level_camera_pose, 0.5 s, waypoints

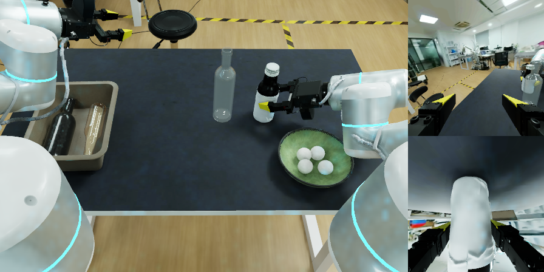R 190 713 778, -86 41 30, -34 -1 -94, 64. L -226 523 870, 74 34 58, 58 14 -81, 82. Camera 789, 1 75 66, 100 -1 0
R547678445414541530466499406064 L444631468574534558558514419082

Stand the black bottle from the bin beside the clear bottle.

R548679444415542531466499406024 L436643458574561528497544410082
